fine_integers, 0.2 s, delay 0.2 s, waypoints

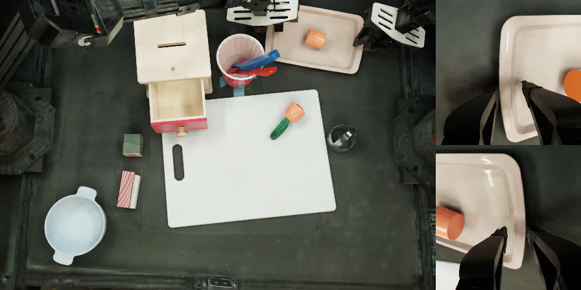R 225 -309 21, 7 42 -90, -16 -89 -43, 20. L 260 -106 17, 15 -37 -92, -14 -93 35, 23. Camera -195 8 864, 20 0 -98, 3 -100 0
22476,-30944,2066,-26873,2375,-451,2032,26018,-10565,1708,27583,-1551,2479,2295

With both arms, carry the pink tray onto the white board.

22406,-30764,1935,-26784,2299,-406,0,25901,-10636,1685,27540,-1517,2417,0
